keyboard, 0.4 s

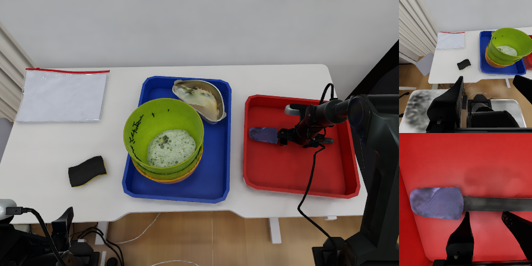R 330 824 377, 1 99 10, 99 0 -10, 71. L -290 486 80, -4 70 71, 100 3 2, 100. Camera 849, 0 89 45, 100 0 0

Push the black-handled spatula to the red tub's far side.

R> d5 r1 w55 x1
